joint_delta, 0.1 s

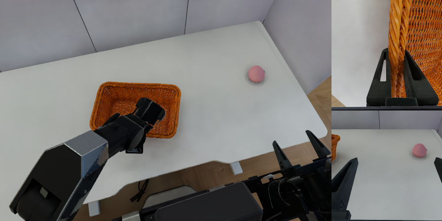R joints 2 2 0 1 1 1, 122 -329 205, 100 3 -2, 3 -100 -2, 97. L joints -48 123 -75 29 17 -120, 298 71 78, 37 2 -93, 89 -29 35, 17. Camera 47 39 757, 41 -11 -91, -27 -96 0

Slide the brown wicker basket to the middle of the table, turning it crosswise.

L458531440543497395483
